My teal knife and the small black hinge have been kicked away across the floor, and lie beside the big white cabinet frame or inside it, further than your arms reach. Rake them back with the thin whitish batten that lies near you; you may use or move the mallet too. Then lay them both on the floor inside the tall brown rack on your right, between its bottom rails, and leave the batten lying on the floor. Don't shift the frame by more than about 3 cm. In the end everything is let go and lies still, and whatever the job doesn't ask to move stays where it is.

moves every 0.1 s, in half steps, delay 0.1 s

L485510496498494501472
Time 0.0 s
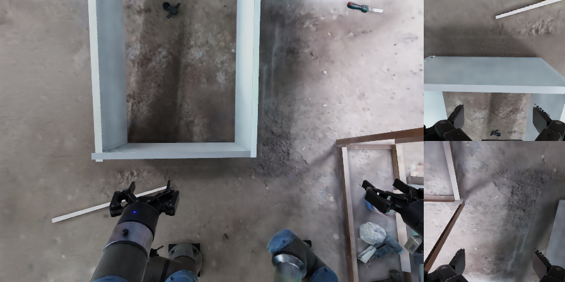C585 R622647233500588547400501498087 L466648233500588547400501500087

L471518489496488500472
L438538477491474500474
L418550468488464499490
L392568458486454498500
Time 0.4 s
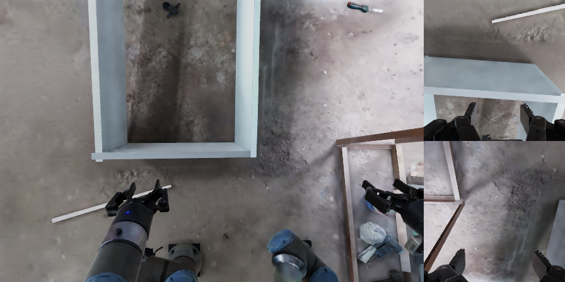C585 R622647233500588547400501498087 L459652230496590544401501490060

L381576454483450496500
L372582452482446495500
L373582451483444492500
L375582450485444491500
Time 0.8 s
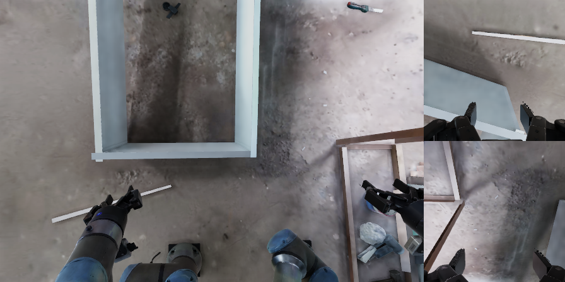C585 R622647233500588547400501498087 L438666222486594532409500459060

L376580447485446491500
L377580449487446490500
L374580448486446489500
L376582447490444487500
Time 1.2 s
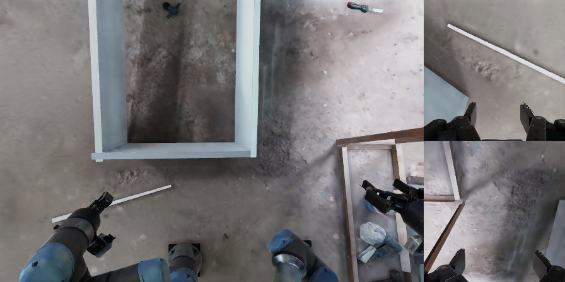C585 R622647233500588547400501498087 L416680213483597518428500431060

L376582447490446487500
L379580448492444486500
L377582449491446484500
L379580448494446485500
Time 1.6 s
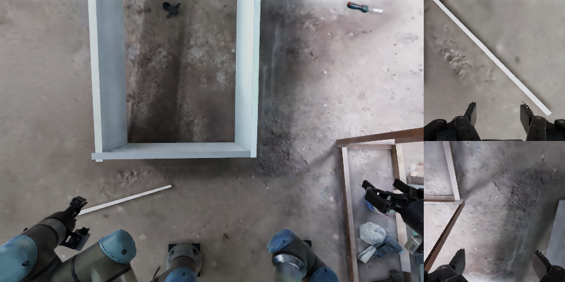C585 R622647233500588547400501498087 L394695203487599506455500410060

L376580447495446485500
L378578447497444484500
L376578447499444483500
L378580447500446485500
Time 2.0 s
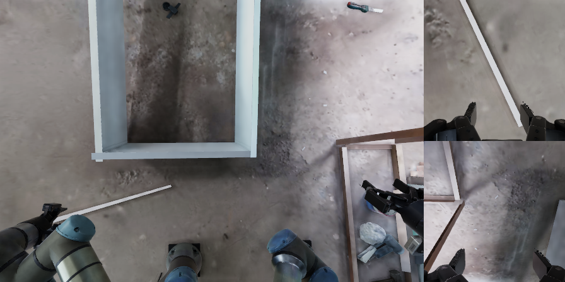C585 R622647233500588547400501498087 L372710194496600500488500401060

L378582447500446485500
L397578454501454487500
L413576462501460488500
L451562478501478493500
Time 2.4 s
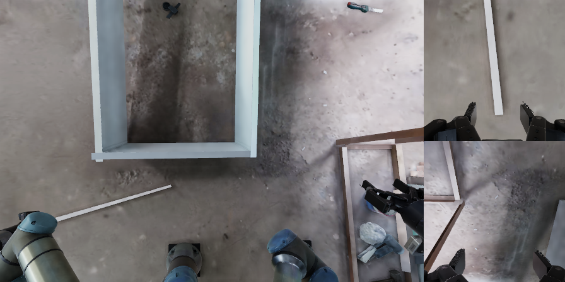C585 R622647233500588547400501498087 L352724185505600501520499402060

L474550490501488497500
L496526500
L499512498
hold
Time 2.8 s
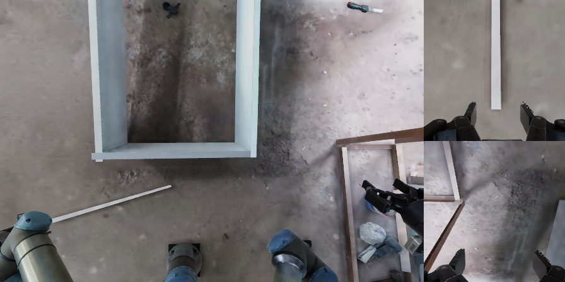C585 R622647233500588547400501498087 L347732183507600502527500404060

hold
L504516500
L508532503
L509554505501500497500
L509566505
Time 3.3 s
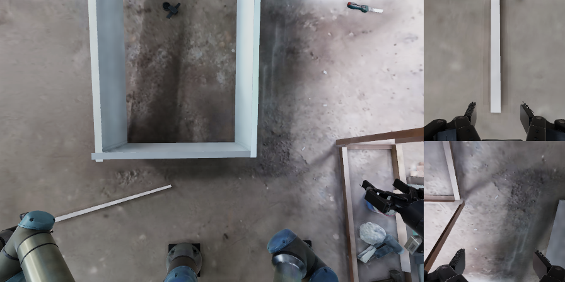C585 R622647233500588547400501498087 L348735183507600502527500404060

L505560502
L502548499
L500530500
L500524500
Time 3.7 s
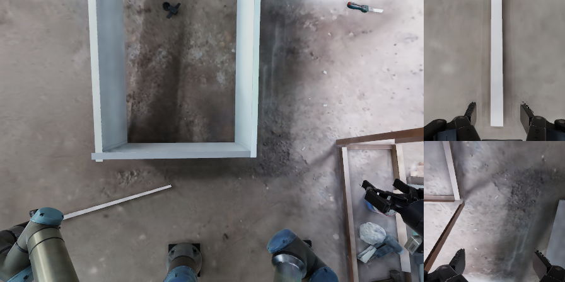C585 R622647233500588547400501498087 L348744183508600502527500404060

L500512500
L500506500
hold
hold
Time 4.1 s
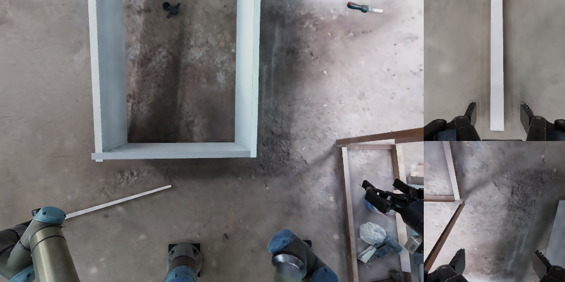C585 R622647233500588547400501498087 L348747183508600502527500404060

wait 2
L500500500500500500460
L500500500500500500460
L500500500500500500460
L500500500500500500460
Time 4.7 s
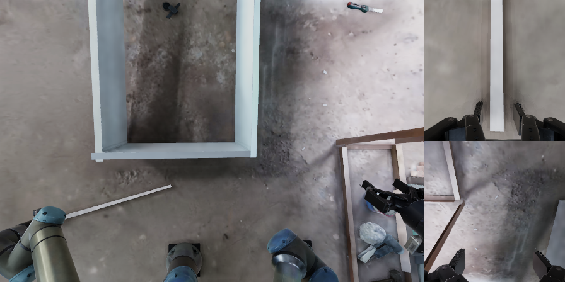C585 R622647233500588547400501498087 L349747183508600502527500404034

L500500500500500500474
L500500500500500500481
L500500500500500500481
L500500500500500500481
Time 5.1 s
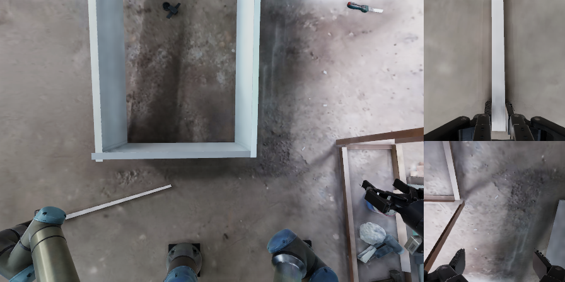C585 R622647233500588547400501498087 L349747183508600502527500404019

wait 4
L503480501
L503460503
L520418511503498497490
L534390518504498494490
L559362529506498489490
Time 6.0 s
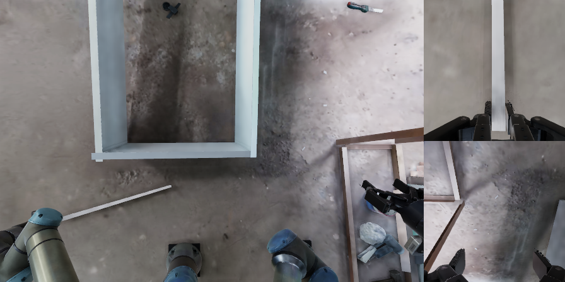C585 R622647233500588547400501498087 L351739184510599502527500404019

L567354534507498486490
L577352540507496486490
L578354542508494488490
L581358550507492490490
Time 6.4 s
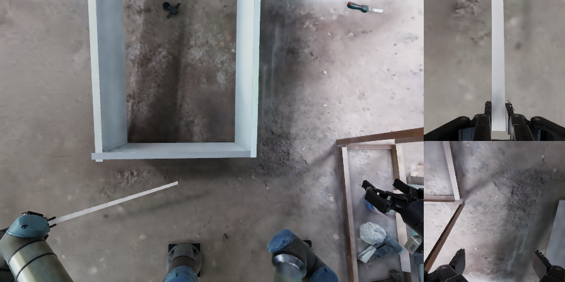C585 R622647233500588547400501498087 L363714190518598506529501404019

L581360556507488490490
L585370570503482497490
L587378580502476499490
L592394595500470504490
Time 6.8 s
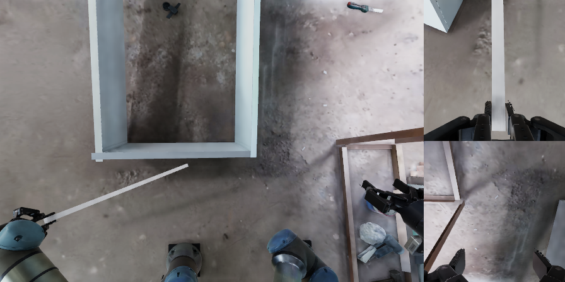C585 R622647233500588547400501498087 L378690201522597511538502407019

L593404603498466505490
L596420613495462509490
L597428617493460510490
L600444622493460510490
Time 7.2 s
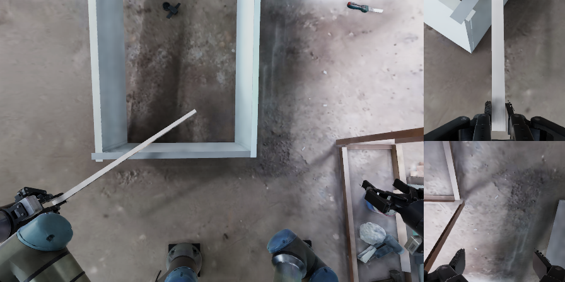C585 R622647233500588547400501498087 L395674219516598513557502418019

L601452626493462510490
L601466626491462508490
L602474628491462508490
L602496628490460507490
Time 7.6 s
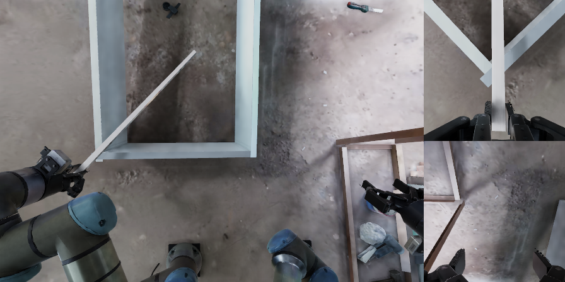C585 R622647233500588547400501498087 L413666242507599511575502434019

L601510630492460506490
L595536626491460504490
L591554626493462503490
L581578619494462501490
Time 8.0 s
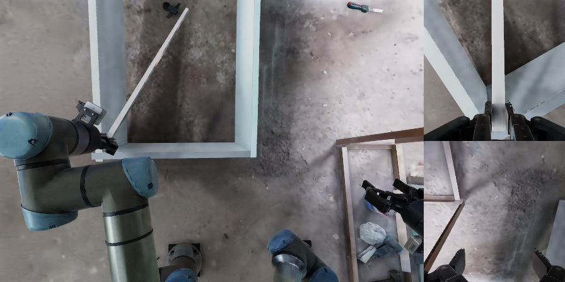C585 R622647233500588547400501498087 L431670265502600506589501454019

L574590618496464500490
L560602616495464498490
L553606616497466497490
L540612616498466495490
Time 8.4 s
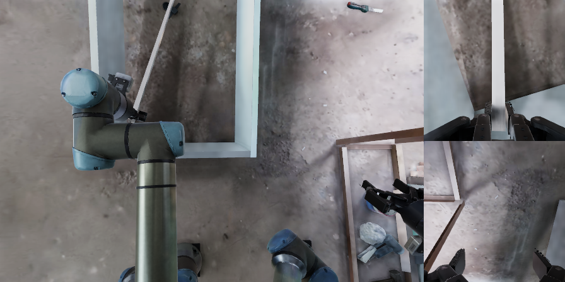C585 R622647233500588547400501498087 L442684283501600503596500473019

L534616616499468494490
L520618616499468492490
L518620615499468492490
L511622613500470491490
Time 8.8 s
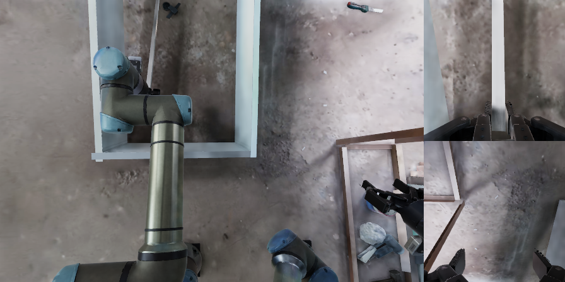C585 R622647233500588547400501498087 L449707307505600502600495496019

L508626612503470492490
L503618595503476492490
L502612578501478493490
L500584544500488496490
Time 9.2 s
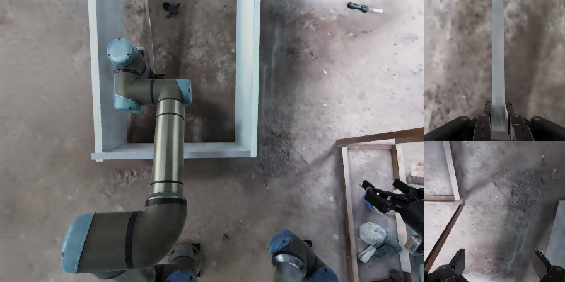C585 R622647233500588547400501498087 L450729325509599505599490513019

L500564524499494498490
L500528504
L499514503
hold
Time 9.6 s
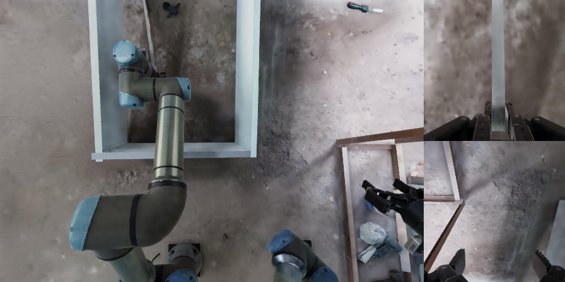C585 R622647233500588547400501498087 L450740330511599504598489517019

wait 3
L500516500503498501490
L502536499
L502548499
L504546498
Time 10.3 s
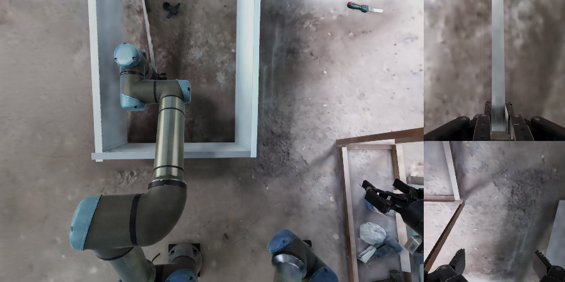C585 R622647233500588547400501498087 L450742330510599506598489517019

L509532500497506499490
L515520500496512500490
L519508505495516498490
L521502504496516500490
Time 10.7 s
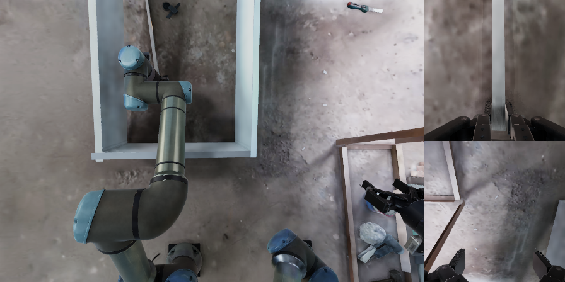C585 R622647233500588547400501498087 L452748330511599504598489513019

L522502506496518500490
L523502503496518502490
L521502504498520501490
L521502504497522499490
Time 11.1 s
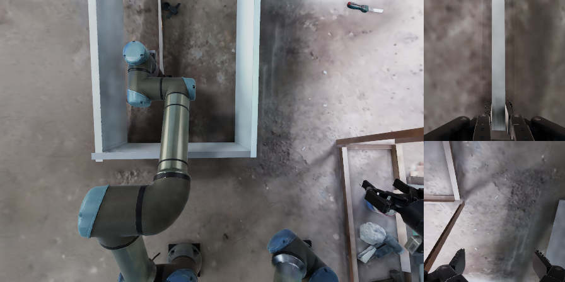C585 R622647233500588547400501498087 L456748331511599501599489503020

L522500506497528499490
L525502507497530499490
L527502506500534500490
L527502506500536500490
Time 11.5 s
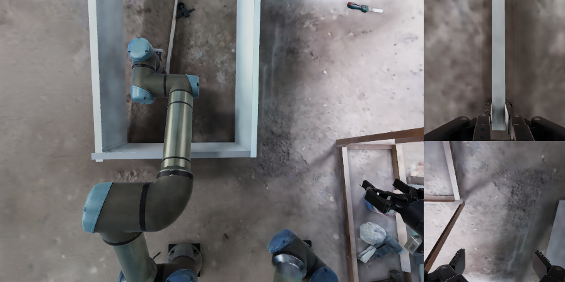C585 R622647233500588547400501498087 L460748332512599498598488486020

L526500504498538501490
L525500502498538501490
L525500502498538501490
L526502499500538500490
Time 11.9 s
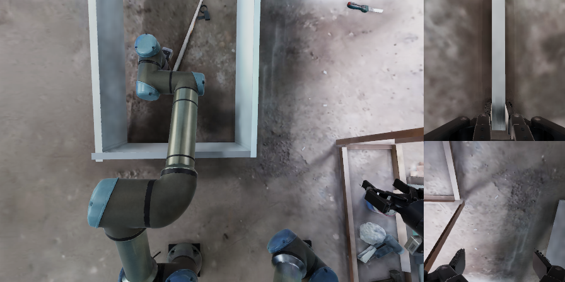C585 R622647233500588547400501498087 L464748333510599494592488464020

L528502499498538501490
L529502496498538501490
L530500493498538501490
L532500488500540500490
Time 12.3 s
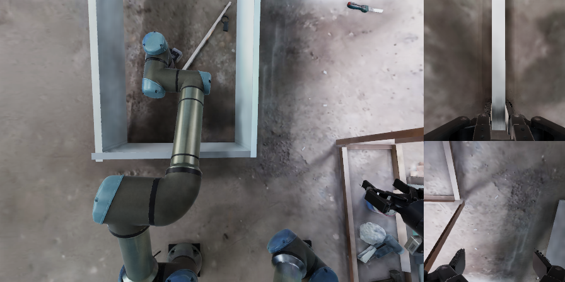C585 R622647233500588547400501498087 L469748332509599491581488443020

L534500483501540502490
L535496480501540502490
L536494478501538502490
L534494474498538501490
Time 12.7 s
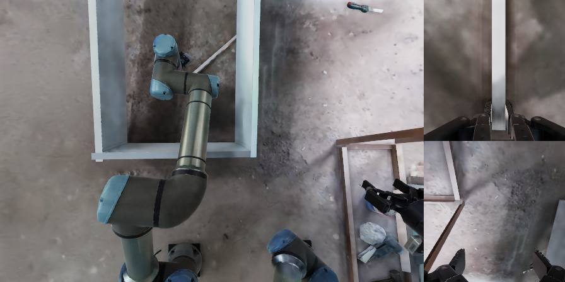C585 R622647233500588547400501498087 L474749330506599490567488427020

L534494468499538503490
L533494466499538503490
L531496462501538502490
L529494461501540502490
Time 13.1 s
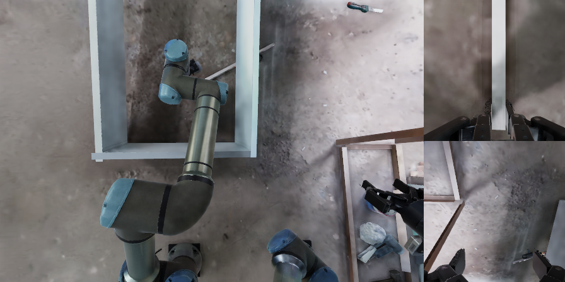C585 R622647233500588547400501498087 L481749324502599487546488412020

L522494462501538502490
L519494463501536502490
L512496473500524500490
L509496481500518500490
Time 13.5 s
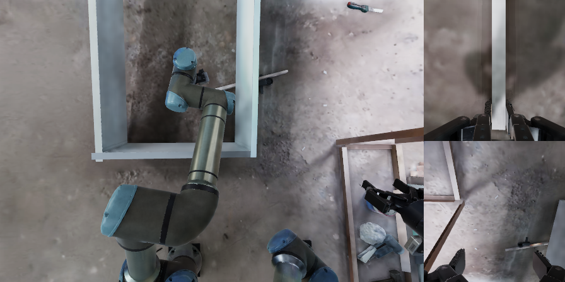C585 R622647233500588547400501498087 L484748317498599487525488404020

L505494491500508500490
L503496497
L500496500
hold
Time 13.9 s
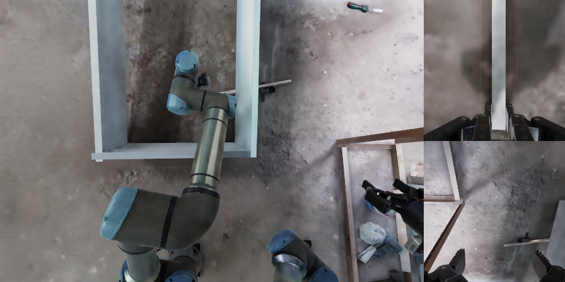C585 R622647233500588547400501498087 L485748315497599487519488403020

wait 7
R500500500500500500476 L497498508502492499490
R500500500500500500476 L496498515502486499490
R500500500500500500477 L487498534501470497490
R500500500500500500492 L478504545499460498490
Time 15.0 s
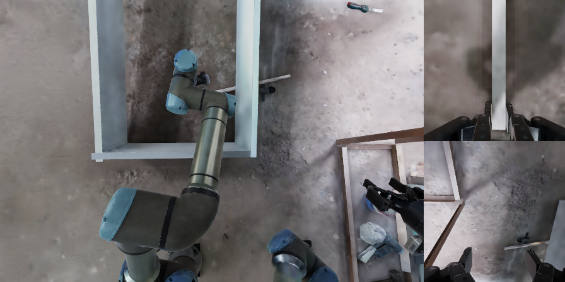C585 R622647233500588547400501498067 L485747317499599488524489404020

L465506555499448498490
L458506553498444501490
L452506550498442501490
L449506542498442501490
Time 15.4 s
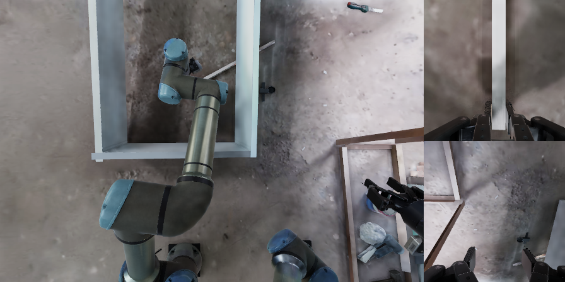C585 R622647233500588547400501498063 L479747326503599489553489416020

L450506531497442499490
L450506524497444499490
L460502513498450501490
L467496506498458501490
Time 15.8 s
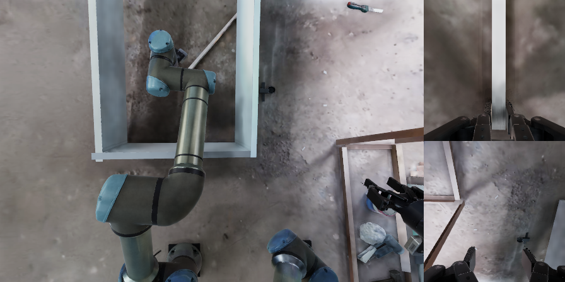C585 R622647233500588547400501498063 L470747332507599490579488439020

L486462482501468502490
L497428464503476501490
L516394432505482502490
L526386414508484503490
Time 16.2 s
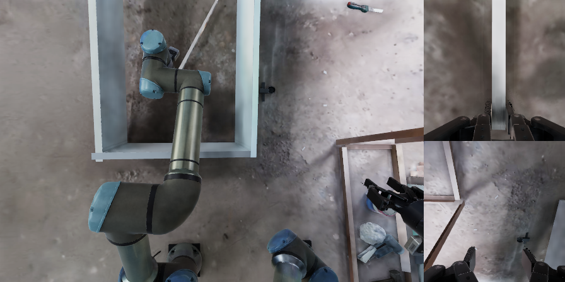C585 R622647233500588547400501498063 L467739328507599492589490456020

L534380398509486505490
L534378398509488505490
L535380397508490503490
L535382395508492503490
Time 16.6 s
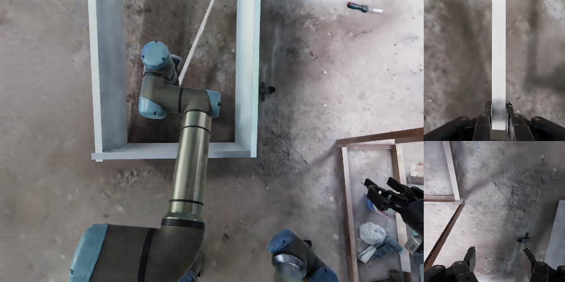C585 R622647233500588547400501498063 L473718311505600497593494463020

L535382395509492505490
L535382395509494505490
L533382396510494502490
L532384394512494501490
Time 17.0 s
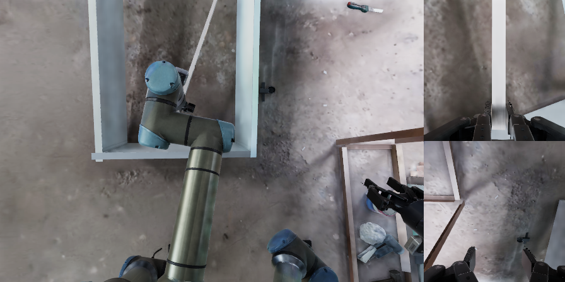C585 R622647233500588547400501498063 L479696292503600503594498467020

L533386391512496501490
L539388389510498502490
L550402384508504503490
L559412380505508502490
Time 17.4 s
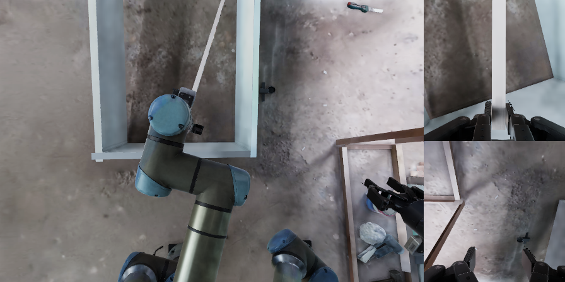C585 R622647233500588547400501498063 L485676272502600510595501469019

L574440376502516504490
L584456373498520505490
L598486376494526507490
L604496378494528507490
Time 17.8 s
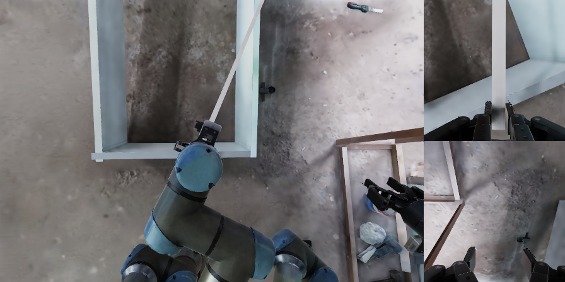C585 R622647233500588547400501498063 L499665250500599511591504460019

L610516382492532506490
L610524382493532505490
R493512514498494501500 L602546394493534505490
R486524528496488500500 L594558402495534502490
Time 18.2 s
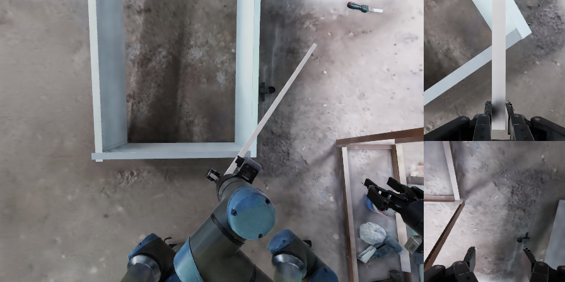C585 R621647233500588547400501498063 L518667229499600507582505443019

R470552561491472500500 L566584427495530502490
R459568581487464499500 L546600447495526502490
R446590605484452498500 L517632473495522502490
R443594613483450496500 L503650488493522503490
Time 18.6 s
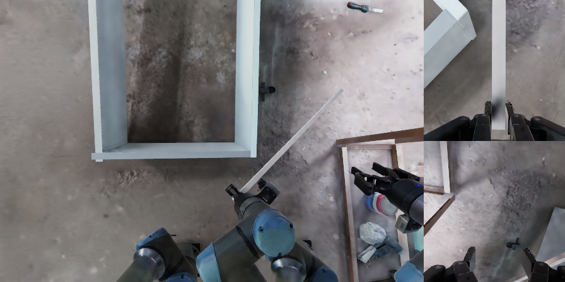C585 R616656244492591541402500481063 L530683216498600504570504428019

R439600619484446494500 L485664500493520503490
R439600619483448492500 L480662504493518503490
R438602617485448491500 L477660508495518502490
R438600617484448489500 L477660508495518502490
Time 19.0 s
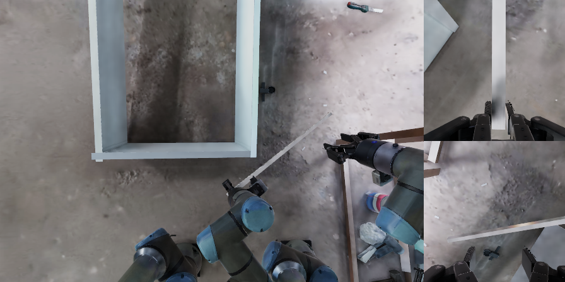C585 R605674265484595527413500451063 L528711216497600500560502420019

R438600617486448489500 L480648509495516502490
R438602617486448489500 L481636506495514502490
R438604617488448488500 L489604505496508502490
R438604617490448487500 L492582501
